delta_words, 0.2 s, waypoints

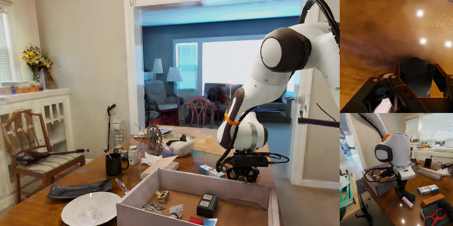R 310 519 926, 0 100 0, -100 0 8, 50. Camera 539, 0 19 98, 100 1 0

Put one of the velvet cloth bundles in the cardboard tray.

R left 7 up 38 near 1 tipaway 0 close 41
